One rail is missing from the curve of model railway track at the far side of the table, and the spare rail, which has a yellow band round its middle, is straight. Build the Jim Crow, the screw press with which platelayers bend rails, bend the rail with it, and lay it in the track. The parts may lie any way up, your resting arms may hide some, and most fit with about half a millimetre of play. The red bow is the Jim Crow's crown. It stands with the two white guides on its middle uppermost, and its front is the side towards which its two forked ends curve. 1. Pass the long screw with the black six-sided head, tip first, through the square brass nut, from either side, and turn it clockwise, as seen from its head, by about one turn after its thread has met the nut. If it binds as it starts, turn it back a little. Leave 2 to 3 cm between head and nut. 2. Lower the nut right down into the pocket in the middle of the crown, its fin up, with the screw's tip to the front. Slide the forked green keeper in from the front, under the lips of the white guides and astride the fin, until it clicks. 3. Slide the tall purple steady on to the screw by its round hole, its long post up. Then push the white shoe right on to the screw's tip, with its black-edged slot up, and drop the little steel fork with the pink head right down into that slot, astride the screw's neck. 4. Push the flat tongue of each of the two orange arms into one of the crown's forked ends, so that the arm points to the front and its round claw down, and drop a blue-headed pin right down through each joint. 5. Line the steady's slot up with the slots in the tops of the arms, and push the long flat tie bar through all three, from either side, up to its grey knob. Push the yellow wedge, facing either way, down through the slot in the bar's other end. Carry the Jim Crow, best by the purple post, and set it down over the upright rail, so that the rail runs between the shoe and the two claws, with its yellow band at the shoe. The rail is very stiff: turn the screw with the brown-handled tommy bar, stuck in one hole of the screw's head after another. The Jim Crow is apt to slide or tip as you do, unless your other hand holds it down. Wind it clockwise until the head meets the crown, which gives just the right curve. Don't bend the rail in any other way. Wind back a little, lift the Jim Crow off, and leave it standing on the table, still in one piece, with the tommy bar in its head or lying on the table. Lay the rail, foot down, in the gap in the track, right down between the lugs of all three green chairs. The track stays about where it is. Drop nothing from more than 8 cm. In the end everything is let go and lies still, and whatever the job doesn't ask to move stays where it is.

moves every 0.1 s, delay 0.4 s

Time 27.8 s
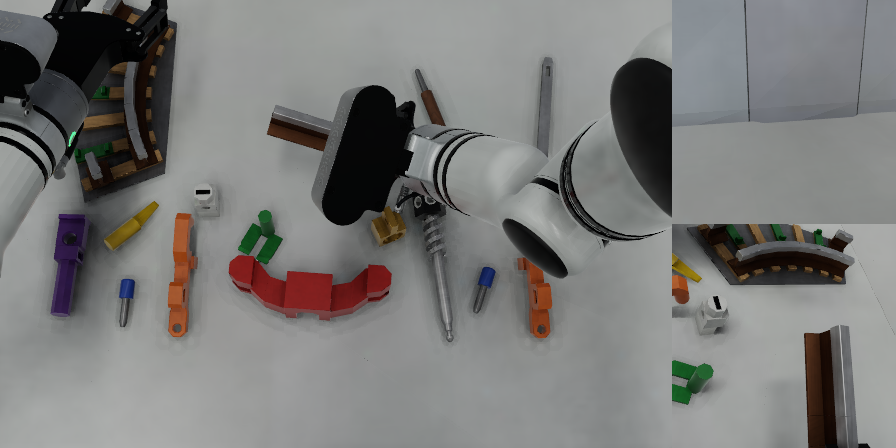C569 R506668337466577554532456584013e534551281 L452646364521534592598500478064e410573276

R528500488496512504490
R527499489496512504490
R531499486495514504490
R527501488495512502490
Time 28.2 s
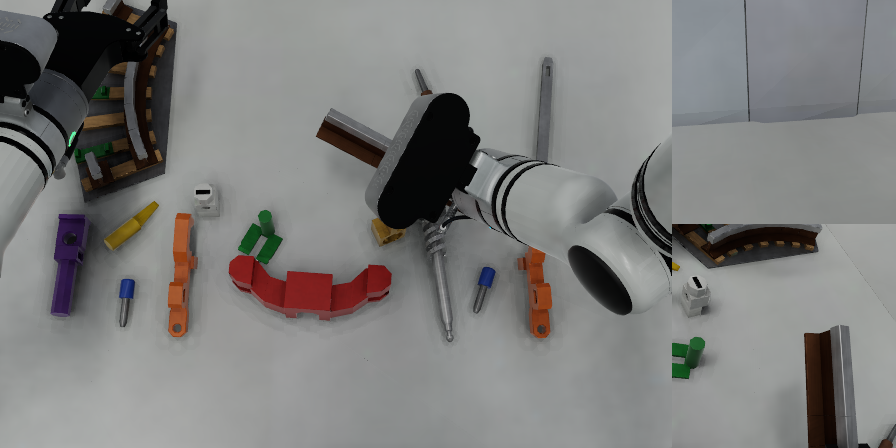C569 R518667331470578554549464579013e540549283 L452646364521534592598500478064e410573276

R526500489496512502490
R530499486495514502490
R526500487495512501490
R526500489496512501490
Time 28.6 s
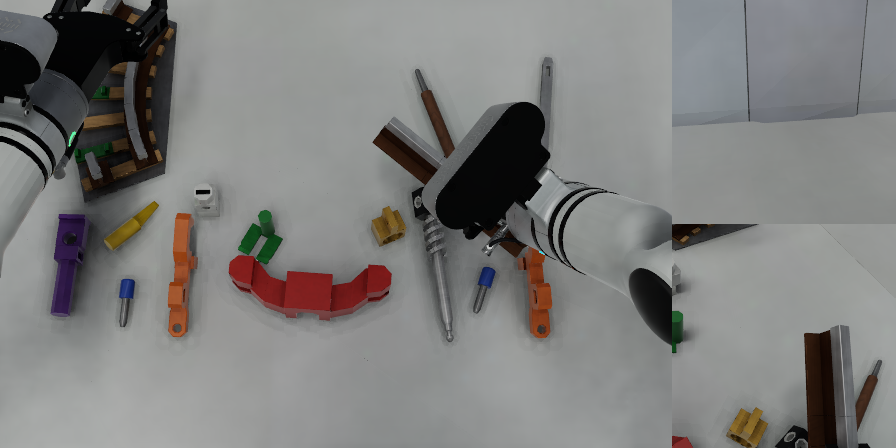C569 R530668325476581554564472572013e546547284 L452646364521534592598500478064e410573276

R530501486494515501490
R524501488495512500490
R524499489496512499490
R529500485495515499490
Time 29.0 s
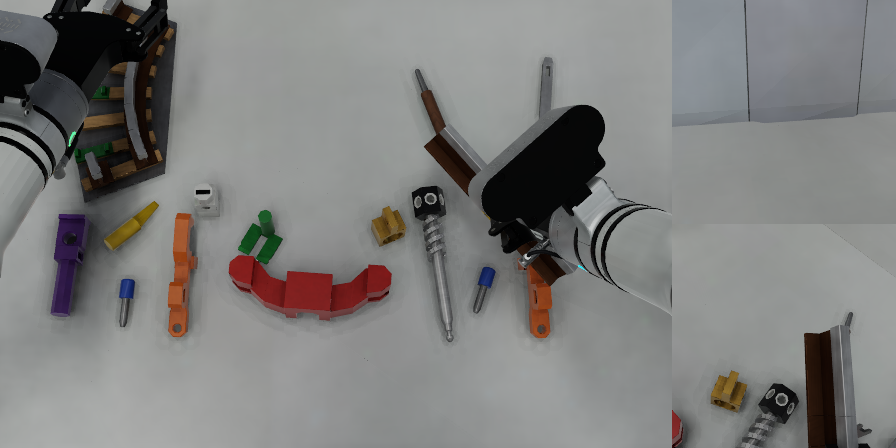C569 R540667321483584552576478561013e551545285 L452646364521534592598500478064e410573276

R522500490496511499490
R521501490496512498490
R528503486495516497490
R520503489496510498490
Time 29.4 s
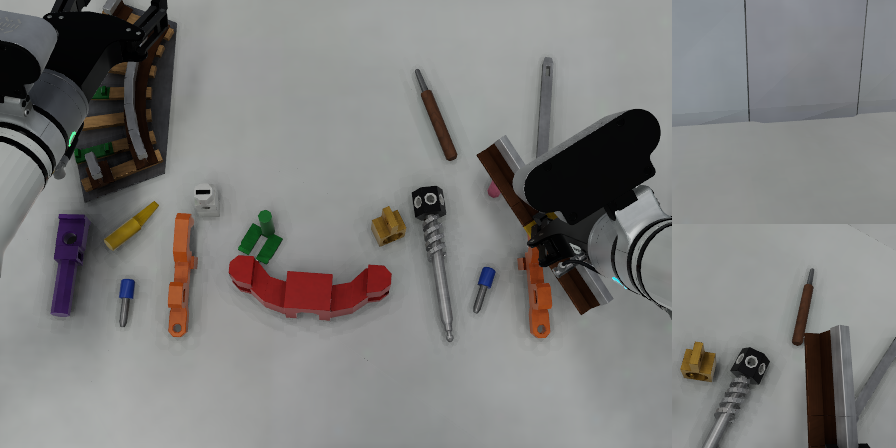C569 R551668315493587548586482547013e554543285 L452646364521534592598500478064e410573276

R516510490496510497490
R521517489495515496490
R517526490494517494490
R509529494495516494490
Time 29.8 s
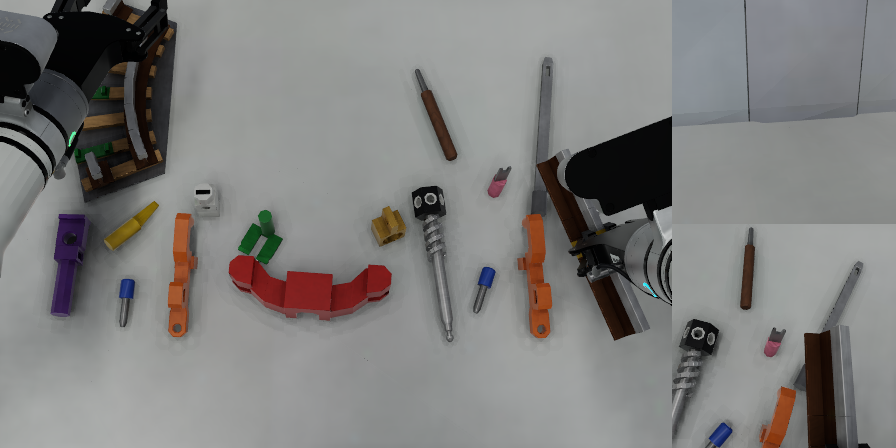C569 R560668311503590544593481532013e554541284 L452646364521534592598500478064e410573276

R500520496497509496490
R500517495497505497490
R501518498498505498490
R500518498499504498490
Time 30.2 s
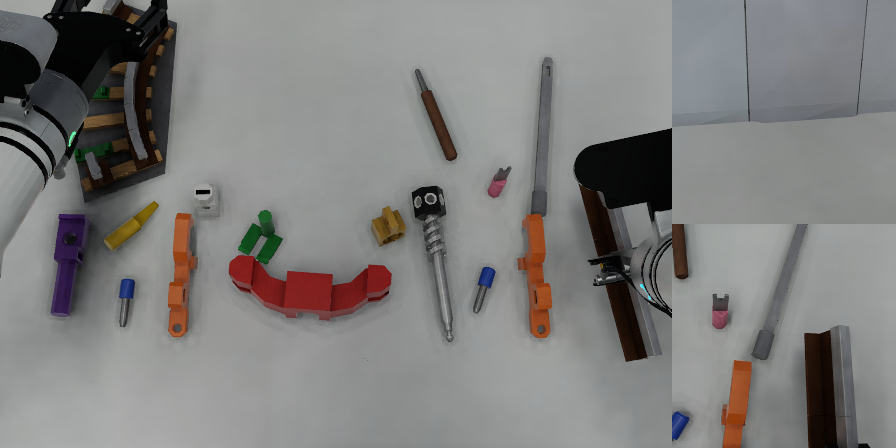C569 R569676308518592535597477511013e546547284 L452646364521534592598500478064e410573276

R502515496498504498490
R501512496498503498490
R500508498
R499507498
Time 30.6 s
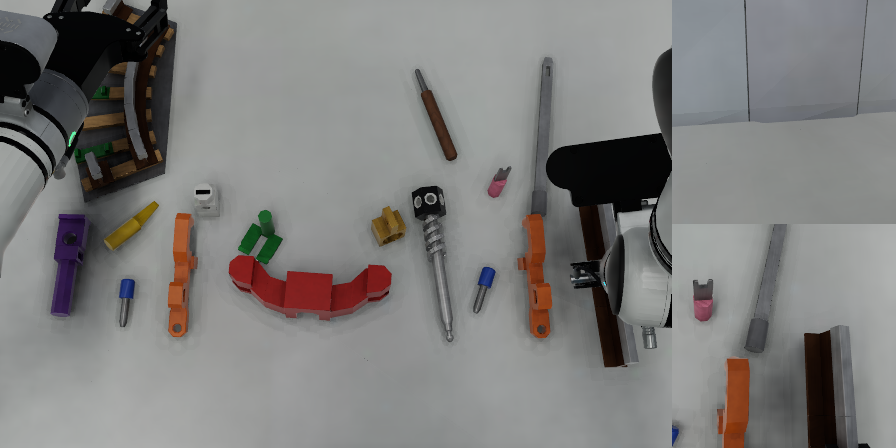C569 R569684308525592530596473503013e537554282 L452646364521534592598500478064e410573276

R501507499
R502508498
R501508498
R501506499
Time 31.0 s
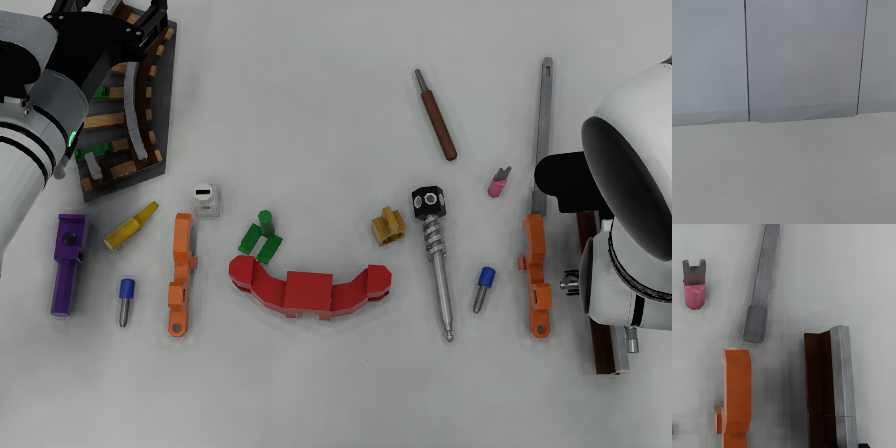C569 R569688307527592528596472500013e533560281 L452646364521534592598500478064e410573276

R501504499
R502501499
hold
hold
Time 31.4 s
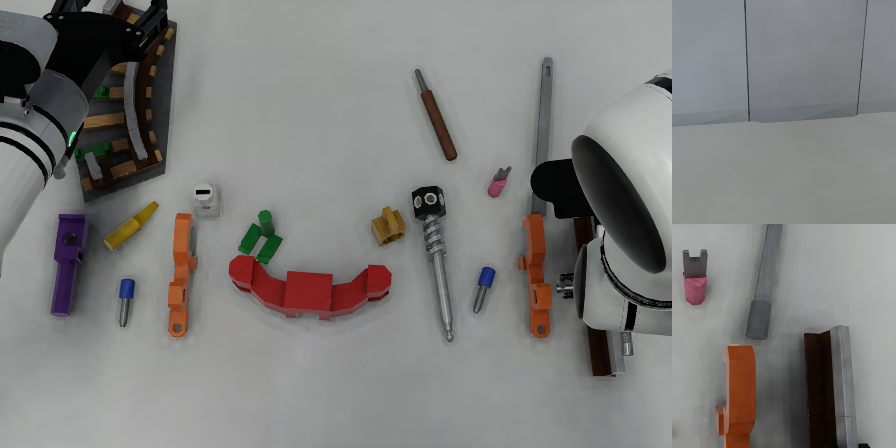C569 R569691307527592528596472500013e533562281 L452646364521534592598500478064e410573276

R501500499500501500524 L504505490496503507493
R501500499500501500524 L507510481493505514493
R501500499500500500519 L509509478492506515495
L510508478491507515500
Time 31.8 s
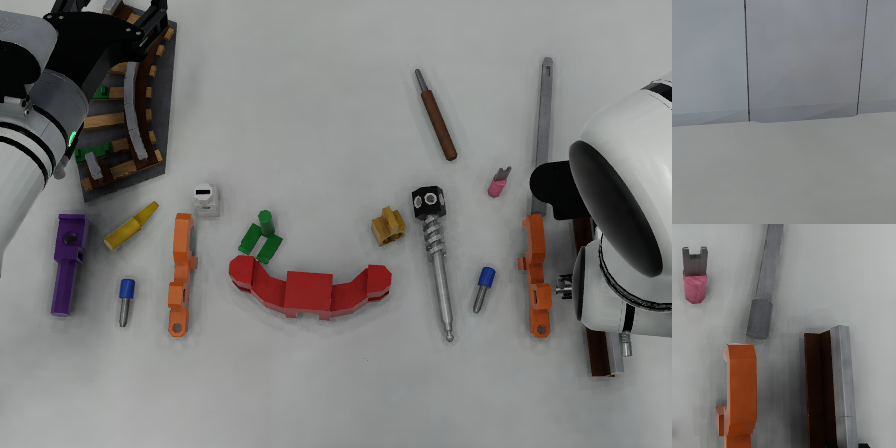C569 R569691307527592528596472500013e533563281 L452646364521534592598500478064e411572277

L510509477490509514500
L511509477490510512500
L511510476490511511500
L512510475490512510500
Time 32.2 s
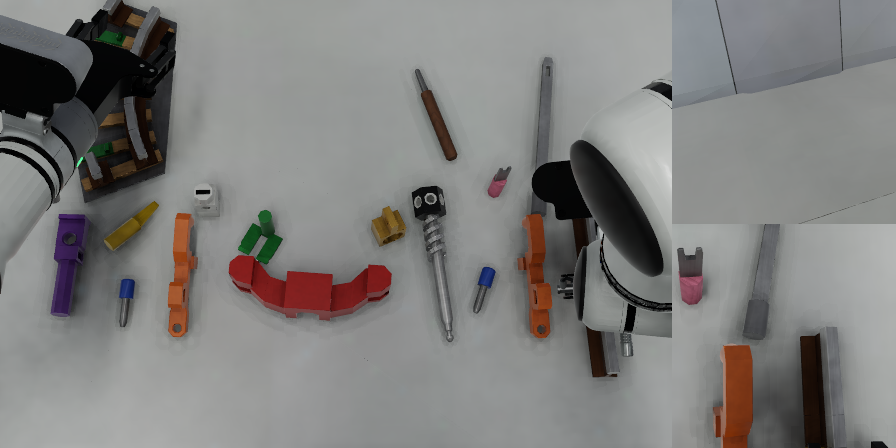C569 R569691307528592528596471499035e533563281 L455651356519548586594516470058e413566279

R498496499 L512510474490514508500
R497491497 L512510474490515506500
R495486498 L511510475491516504500
R495483499 L511510476491517503500
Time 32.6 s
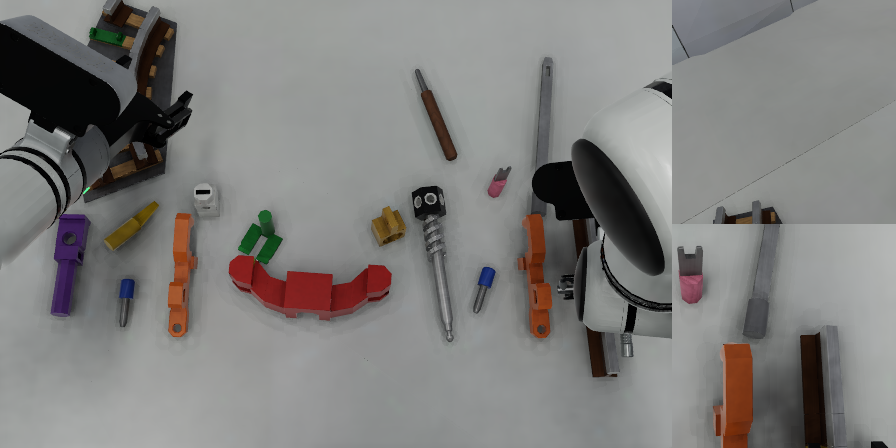C569 R569691307528592528596471499035e533562281 L459657345522564574584526452057e417556282

R494482499 L508511477491518502500
R494481498 L507510477492518500500
R488482502500497507524 L504511477493517499500
R483483506500494515524 L502513476493517498500
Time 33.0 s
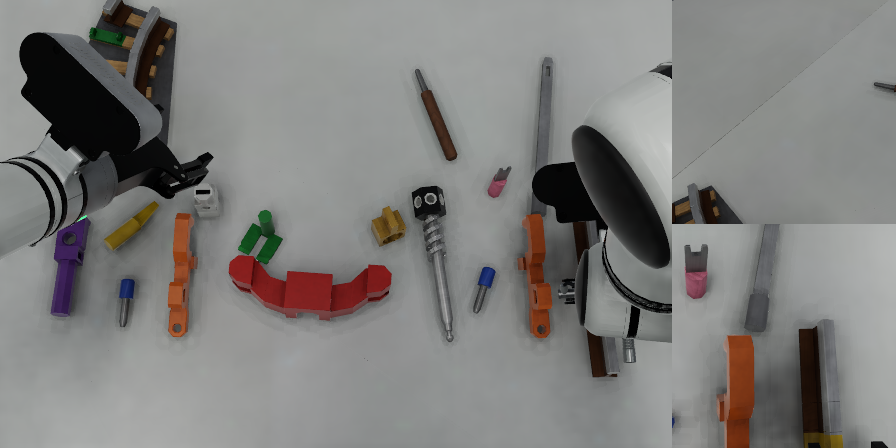C569 R568688304528592527596471500035e532559281 L464662333531576557568524431057e417551282

R485483508501496518515 L501514476494517497500
R487483508501498518500 L497517474493517497500
R487483507501497518500 L499519471492516496500
R488483506502497518500 L504517472493516494500
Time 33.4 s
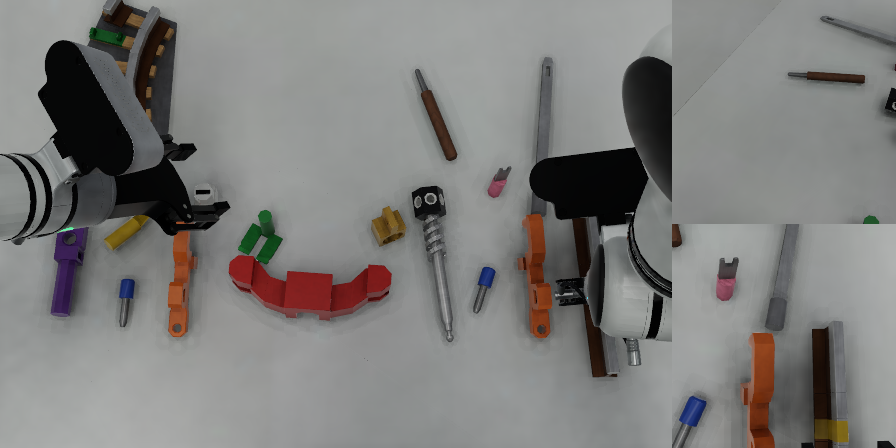C569 R563681303520594527598478505050e538551281 L470665324546580538547515413057e408554276

R489484504502498518500 L507514474494517492500
R490485504501499518500 L509511476494517492500
R492486504501499517500 L510510477494516492500
R494486504502500517500 L511508479496517491500
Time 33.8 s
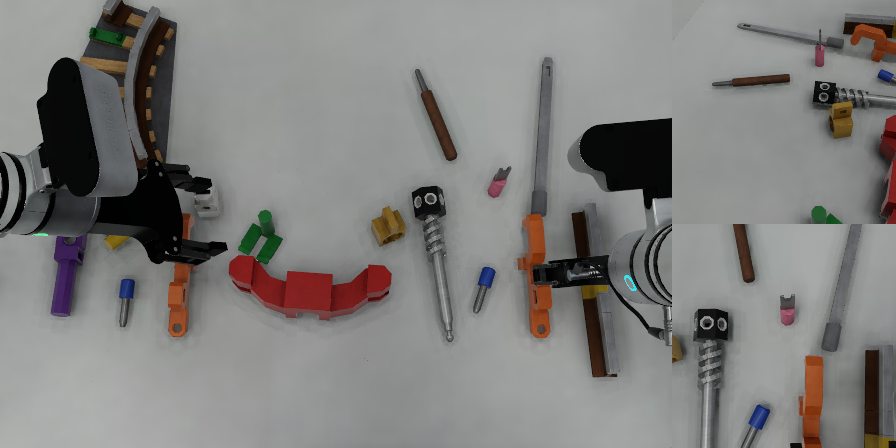C569 R556675305495596528599502511058e565542285 L471668317556580522525509404057e398568267

R493488502502500517500 L509505488497509494500
R495490500502500516500 L508501494498502497500
R495491498502500516500 L504499499
R493492496502500517500
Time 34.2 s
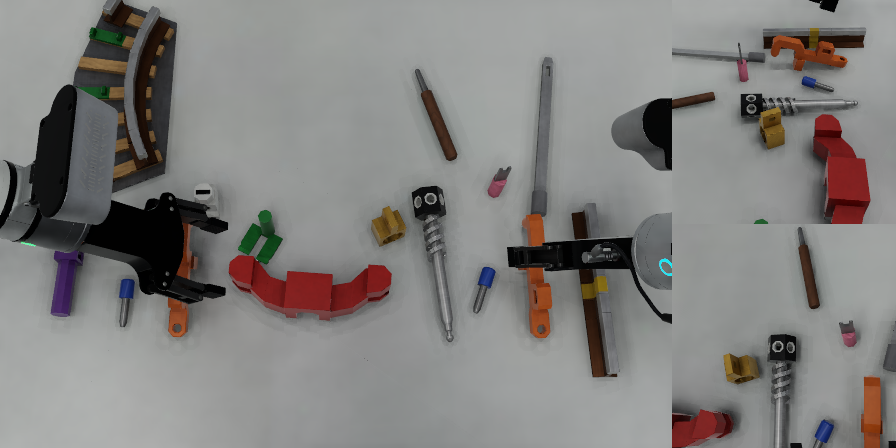C569 R546667307464589530593532517058e596546273 L472674307568574499496501400057e403582266

R491494495502500518500
R488494495502500518500
R486493496502500518500
R483491497503499519500
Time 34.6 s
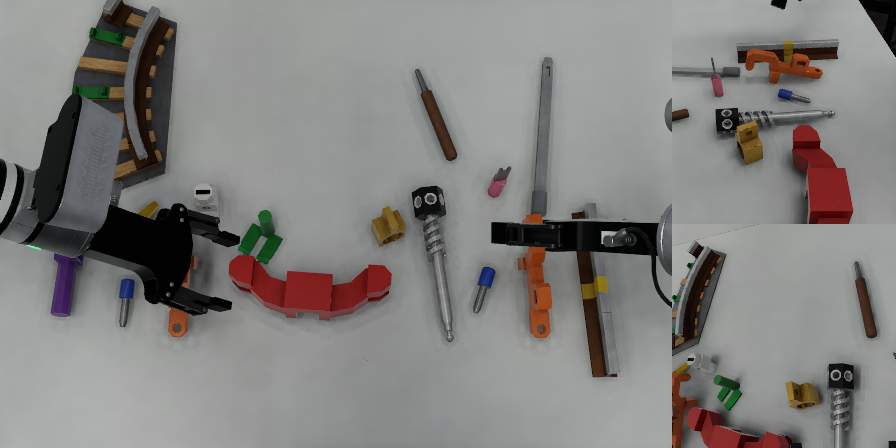C569 R540661310445577533583550522058e613557258 L475674305570571494491500400057e406585268

R489496497501500512500
R490496497501500510500
R489491501504498511500
R489493500503499511500
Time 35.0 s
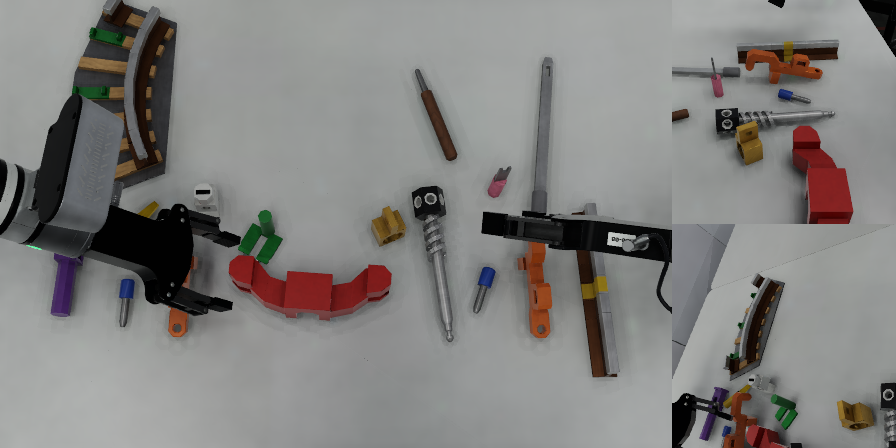C569 R535655310425556536566569529058e618577242 L475674305571571494491500400057e407585268

R492496499501500507500
R494496500501500506500
R495495502503499506500
R494495501503499506500
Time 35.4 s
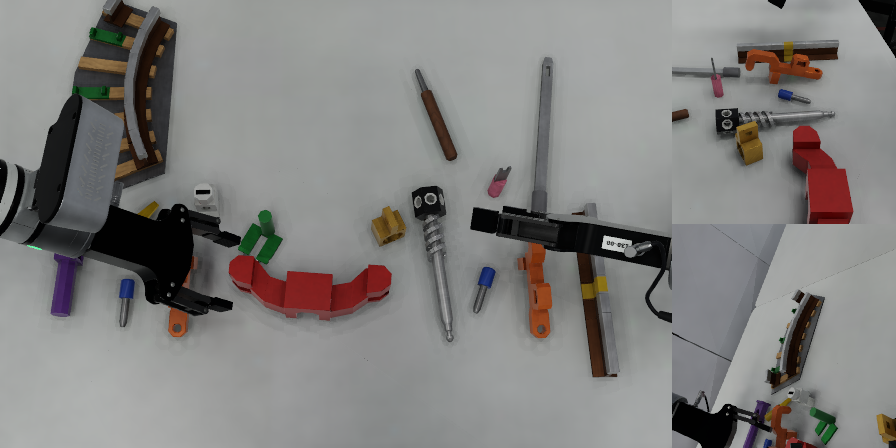C569 R531652310417542537554577534058e615587238 L475674305571571494491500400057e407586268

R493495500502500507500
R493495500502500507500
R494496500502499506500
R497497501501499503500
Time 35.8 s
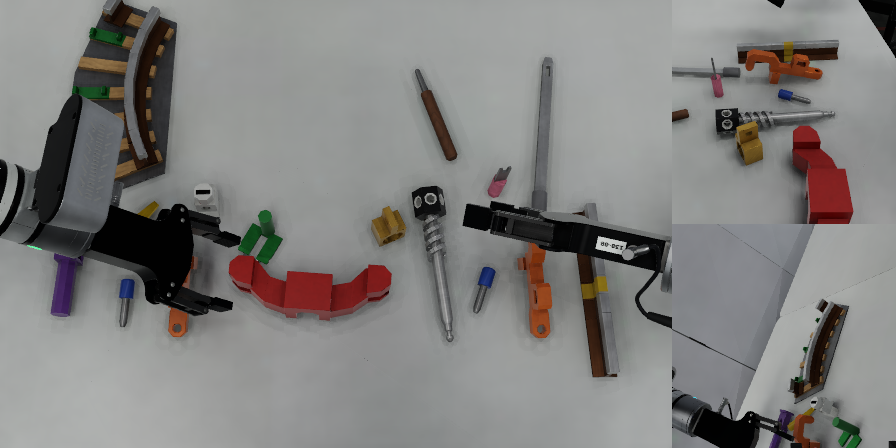C569 R529651310414535537548580536058e613591237 L475674305571571494491500400057e407586268

R498499501
hold
hold
hold
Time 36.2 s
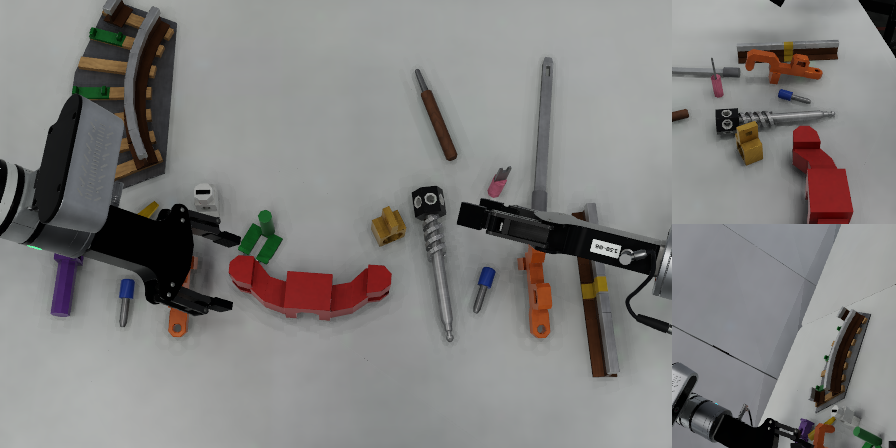C569 R527649310411526537541582540058e610596237 L475674305571571494491500400057e407586268

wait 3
L513507499
L526514498
L524512497
L522512498
L520514499499500501500
L521513497
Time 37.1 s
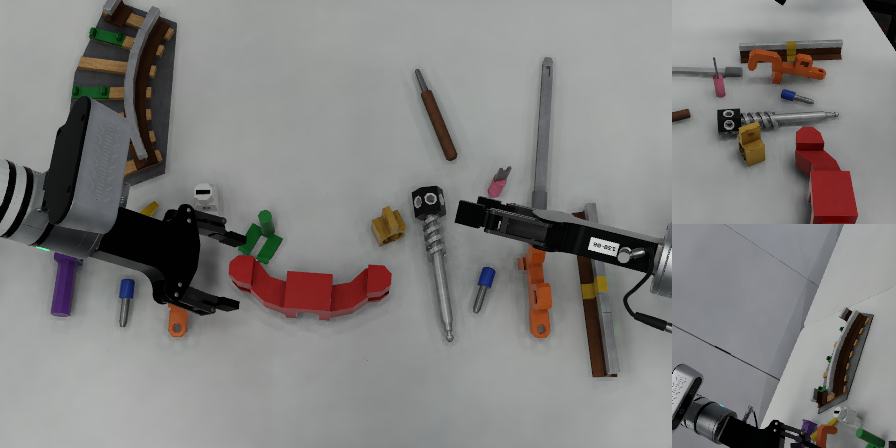C569 R527649310411525537540583540058e609596237 L478676305571571494492500400057e408587268

L517511498
L512511498
L509509498
L508508499
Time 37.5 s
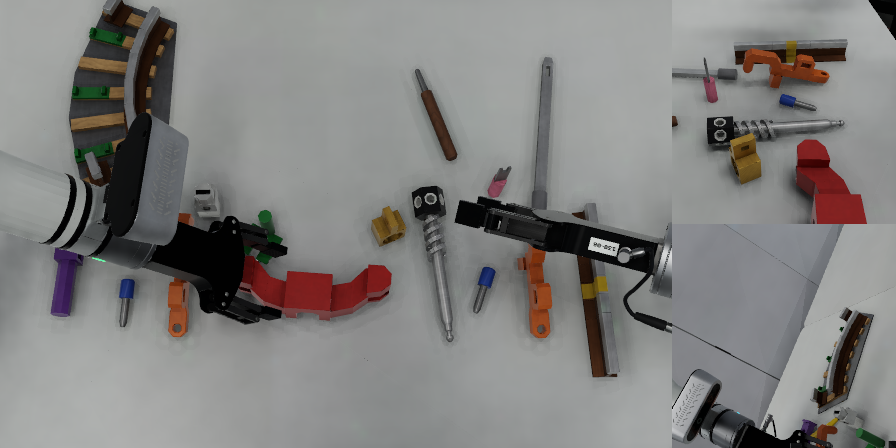C569 R527649310411525537540583540058e609596237 L487681305571571493492499400057e414591270

L506506499
L505504499
L504504500
L505505500
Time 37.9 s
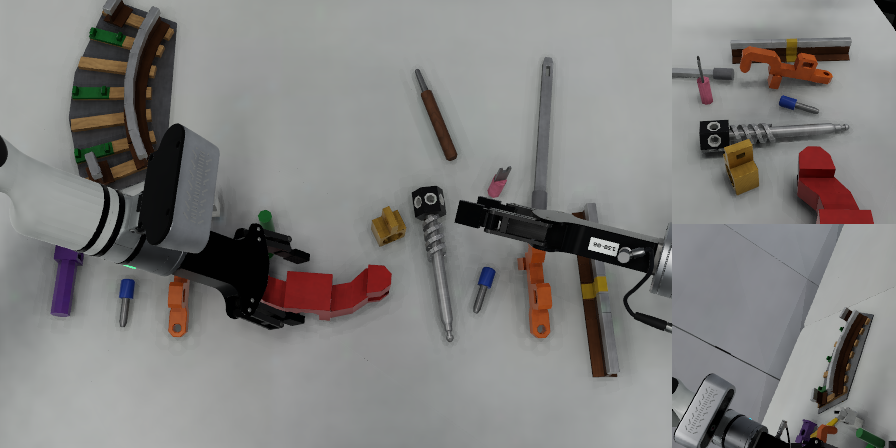C569 R527649310411525537540583540058e609596237 L491685304571571493492499400057e418594270

L506505499
L504504499
L502502500500500500460
L501500501500500500460
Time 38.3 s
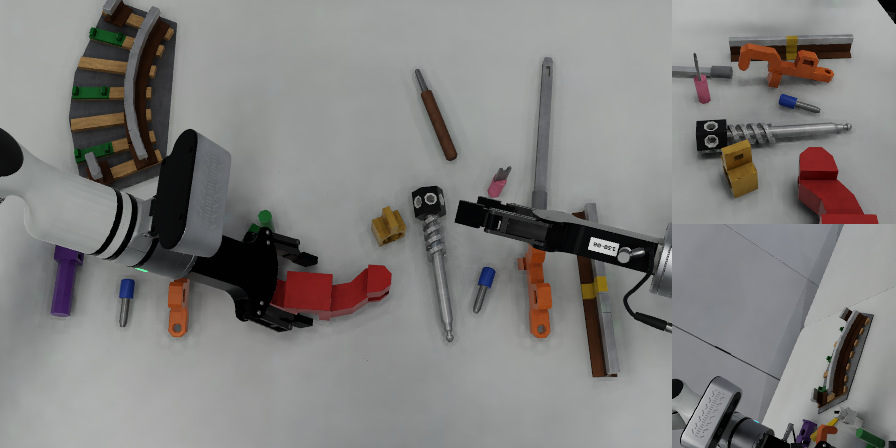C569 R527649310411525537540583540058e609596237 L493687304570571493492499400057e421595271

L501499501501500500460
L501499500501500500463
L499500500500500500463
L498501501500500501463
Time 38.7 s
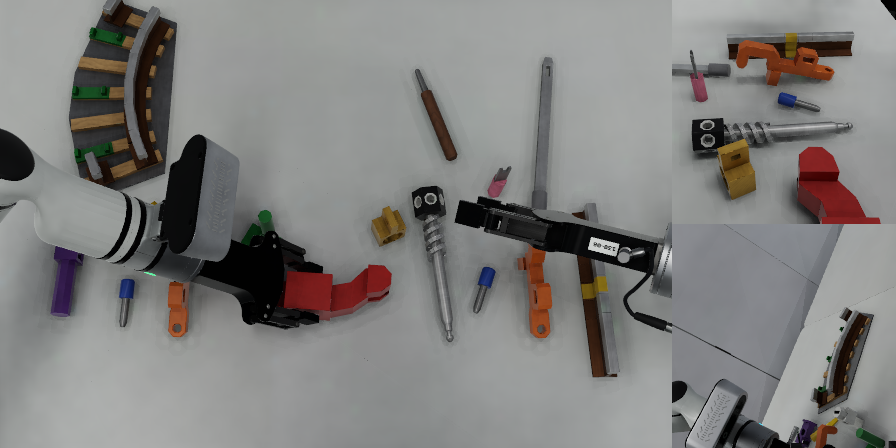C569 R527649310411525537540583540058e609596237 L494688304570571493492498400045e422596271

hold
hold
hold
hold
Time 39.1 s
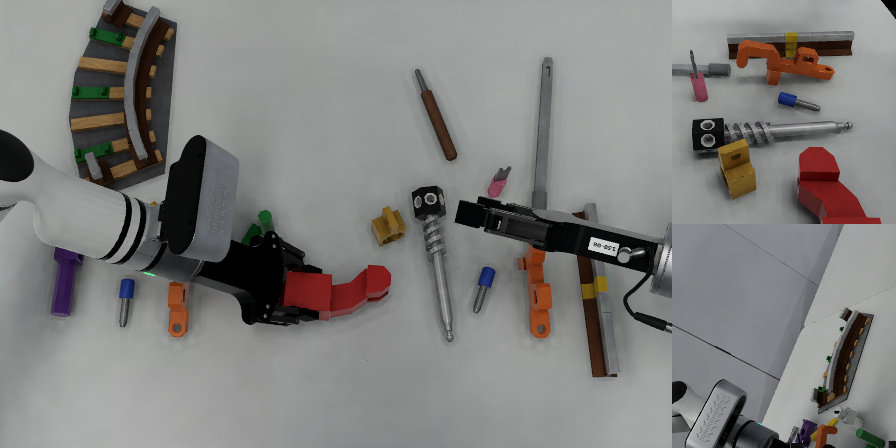C569 R527649310411525537540583540058e609596237 L494689304570571493492499400038e422596271

L500490500497496499490
L500480500494492499490
L498483502491488499490
L497490504490486498490
L498493503489485498490
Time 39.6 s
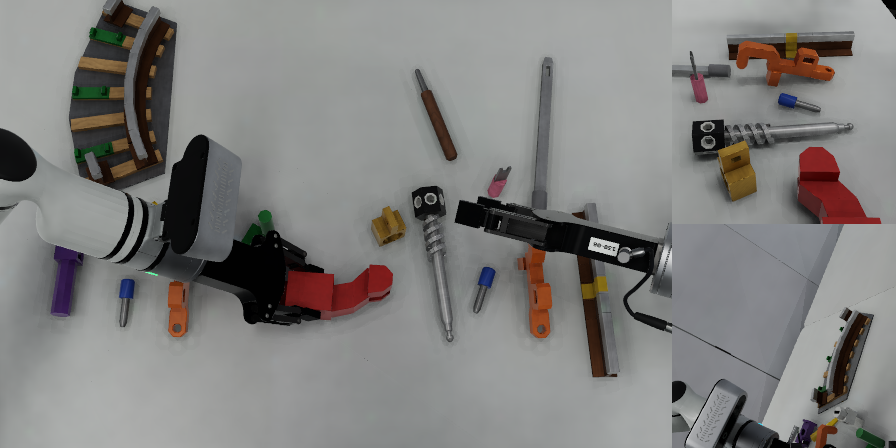C569 R527649310411525537540583540058e609596237 L495688304570571493493498400038e421595271

L499492501488485498490
L499491502488485497490
L499492502488485497490
L500493502488486497490
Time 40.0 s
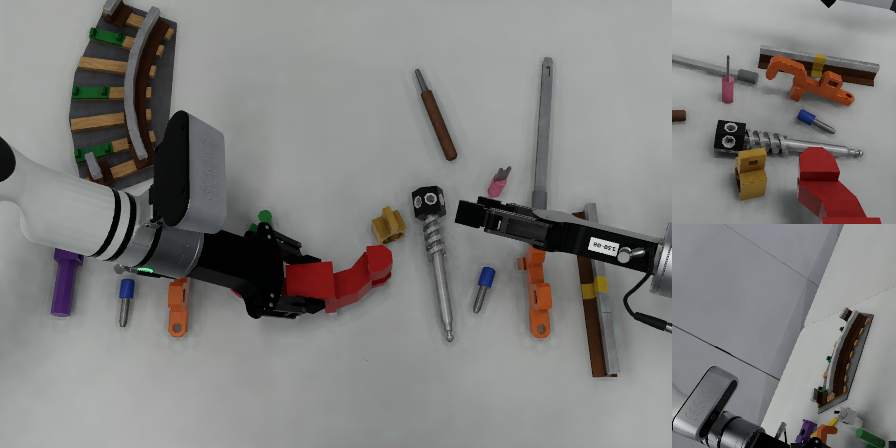C569 R527649310411525537540583540058e609596237 L495682304573568496510484402038e415592270

L500492502488486497490
L500492502487486496490
L499492501487486496490
L500492501487486496490
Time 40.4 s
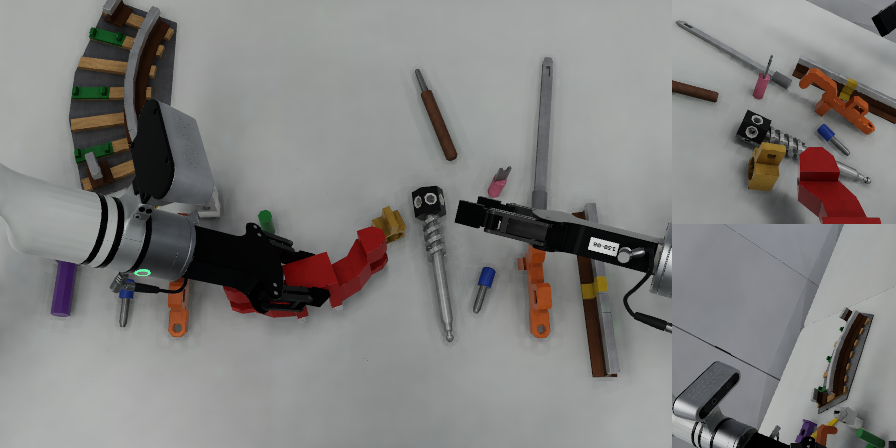C569 R527649310411525537540583540058e609596237 L495678305576565501530466411038e411591268

L500492502487487496490
L499492502487487496490
L500491502487487496490
L500492501486487495490
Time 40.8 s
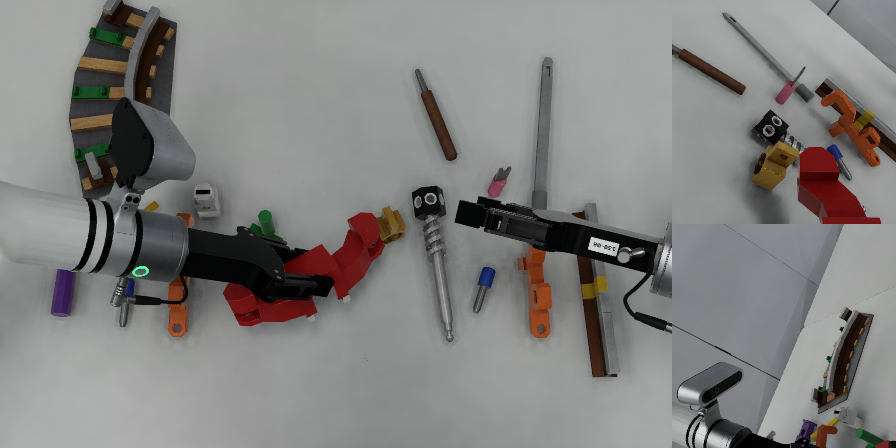C569 R527649310411525537540583540058e609596237 L495675305579561505544448427038e409590266

L500492502486487495490
L500492502486487495490
L500491502487488495490
L499492502487488495490
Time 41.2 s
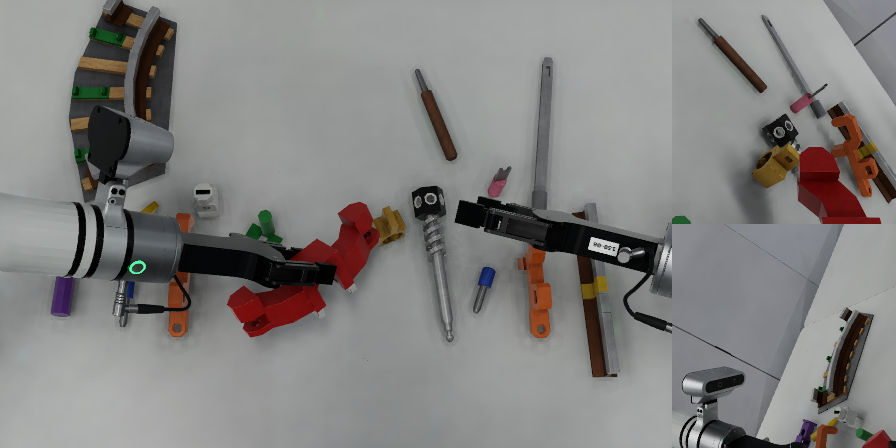C569 R527649310411525537540583540058e609596237 L496671306582557508553432449038e406589265

L500492502486488495490
L500493502485488494490
L500492502486488494490
L500492502486488494490
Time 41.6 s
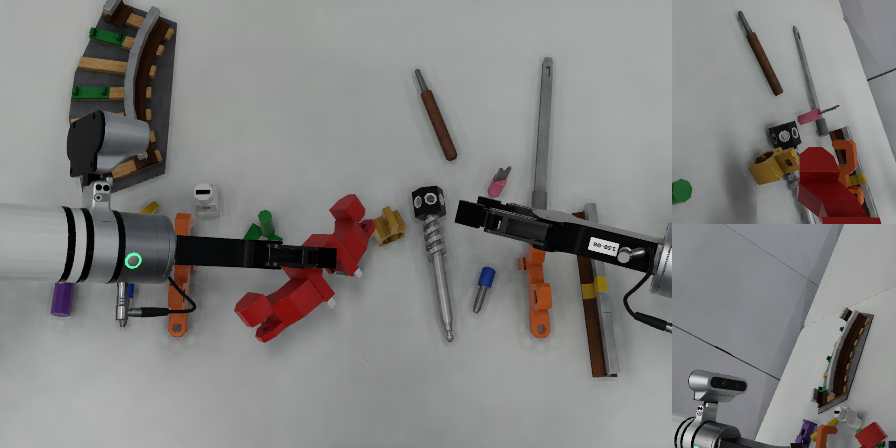C569 R527649310411525537540583540058e609596237 L496668307584553512554420474038e404589263

L501492503486489494490
L501493503485489493490
L501492503485489493490
L501493503485490493490
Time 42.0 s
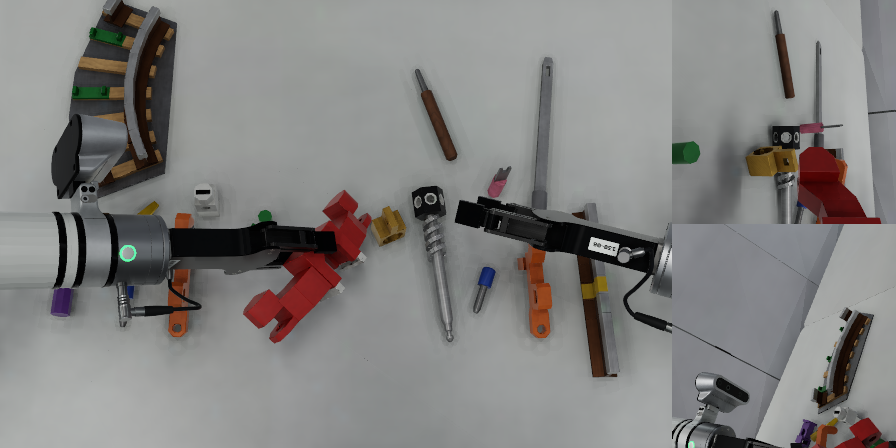C569 R527649310411525537540583540058e609596237 L496665308585550516551414498038e402588262

L501493504486490493490
L502494506486490493490
L503495505485490492490
L503496506485490492490
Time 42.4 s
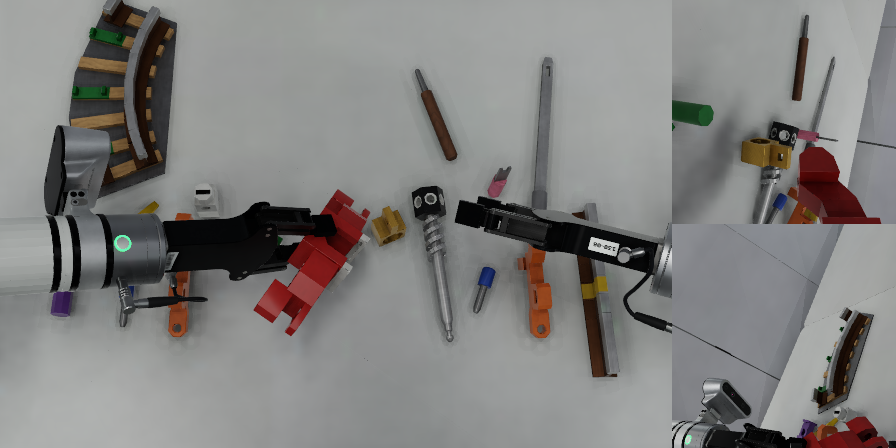C569 R527649310411525537540583540058e609596237 L497661309587545520539412528038e401588260

L503497506485491492490
L504499507485491492490
L505499507485491492490
L505499506485492491490
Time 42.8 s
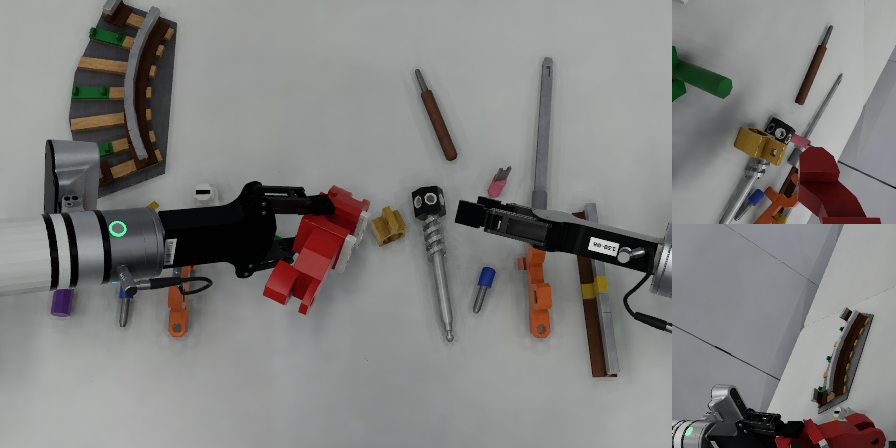C569 R527649310411525537540583540058e609596237 L497659312588540524523417551038e401589260

L505499507485492491490
L505499507485492491490
L506498507485492490490
L505499506486493491490
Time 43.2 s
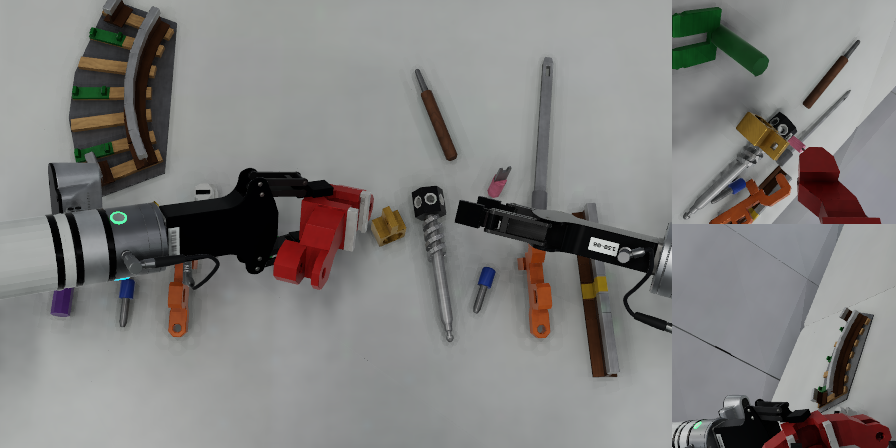C569 R527649310411525537540583540058e609596237 L498659315589536528506429570038e403591260

L505498505487494492490
L504498504491496494490
L504499505491496494490
L504499505488495492490
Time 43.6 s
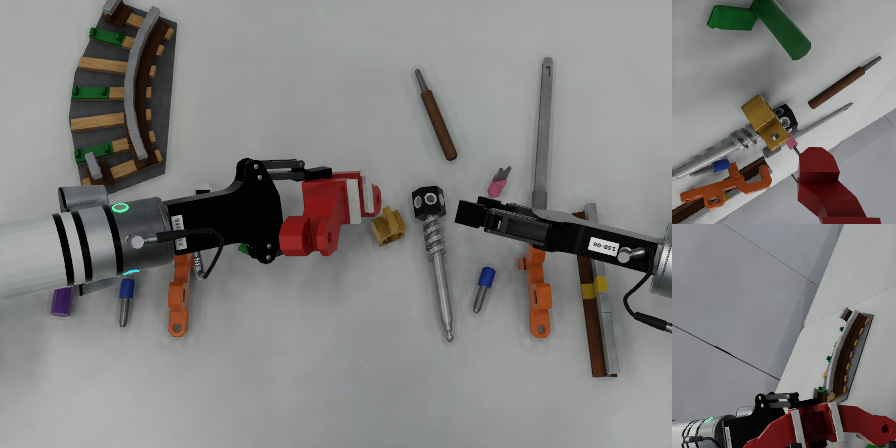C569 R527649310411525537540583540058e609596237 L499659318590531532488447584038e406594261

L505498504491496493490
L504499501496498497490
L503499500
hold
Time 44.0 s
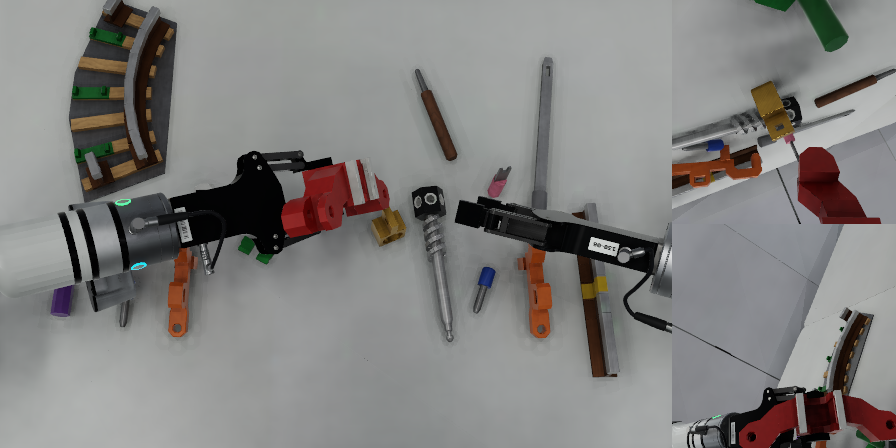C569 R527649310411525537540583540058e609596237 L499659321590527534477463590038e408595261

hold
hold
R488502508
R475504517
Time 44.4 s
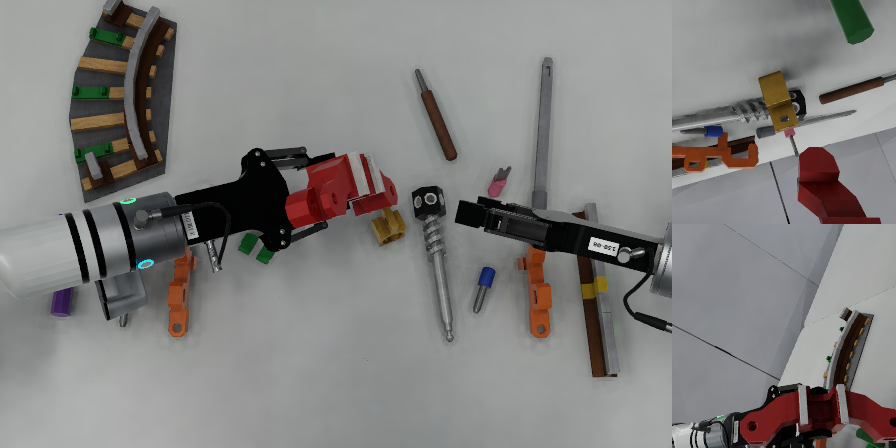C569 R527649310411525537540583540058e609597238 L500659321590526535473469591038e410596261

R477502514
R479503512
R479505513
R479503511
R483503508
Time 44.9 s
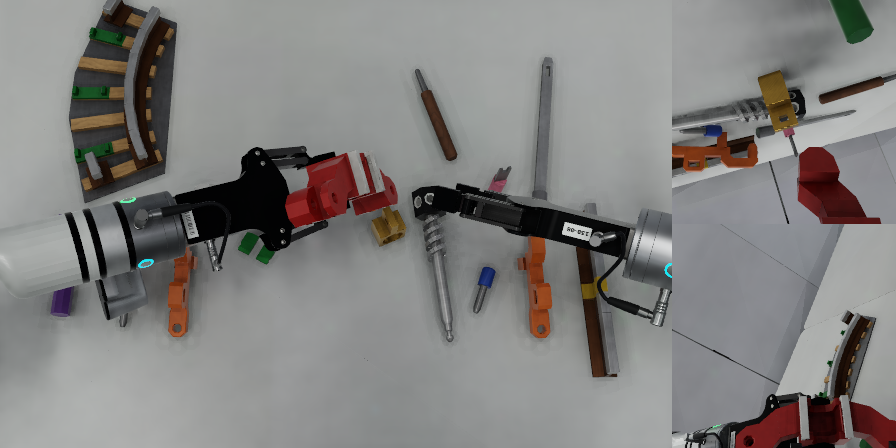C569 R521649314411525537540583540058e607598241 L500658321590526535473469591038e410596262

R486505506
R487504504
R490503504
R493503503
